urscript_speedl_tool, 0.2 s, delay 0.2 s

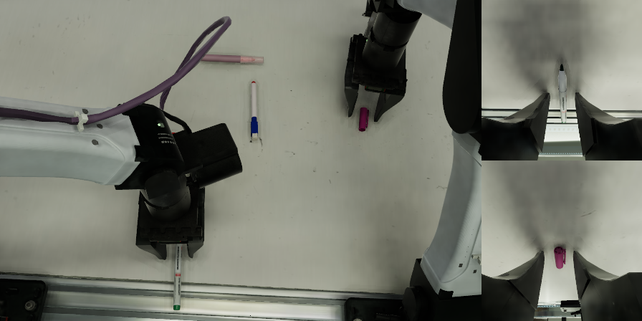R 211 688 437, 0 100 0, 98 0 -19, 40. L -90 691 201, 1 100 2, 100 -1 1, 38. Camera 704, 0 90 44, 100 -1 0

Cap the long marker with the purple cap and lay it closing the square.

speedl(in_tool([-0.002, 0.000, 0.002, 0.00, 0.00, 0.00]), a=5) # right
rq_move(137) # right
speedl(in_tool([-0.001, -0.003, -0.001, 0.00, 0.00, 0.00]), a=5) # left
rq_move(144) # left
